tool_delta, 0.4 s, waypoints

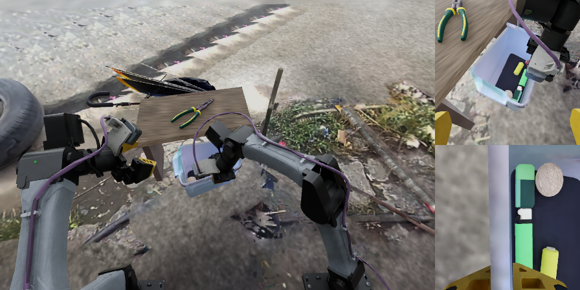R -14 708 428, -36 93 1, -33 -14 93, 4. L -198 482 365, 63 54 56, 67 -1 -74, 84. Camera 817, 0 77 63, 100 0 0

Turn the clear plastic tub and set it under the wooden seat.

R510499511504508500496 L500500500500500500501
